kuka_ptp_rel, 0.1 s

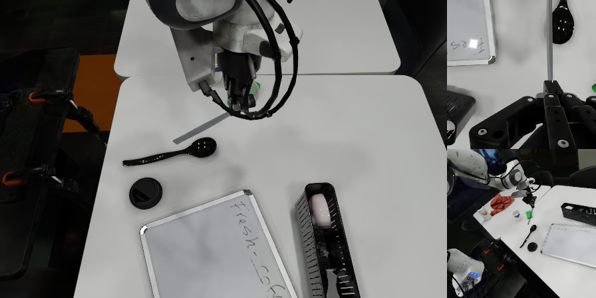R joints -31 36 33 -107 -34 130 7, 620 -27 203, -4 -10 -99, -23 97 -9, 3. Camera 585 -363 682, 1 46 -89, 100 -5 -1

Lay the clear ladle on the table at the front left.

PTP_REL {A1 1.31, A2 0.59, A3 -0.18, A4 -1.72, A5 -0.12, A6 0.24, A7 1.67}
GRIP(0.0)
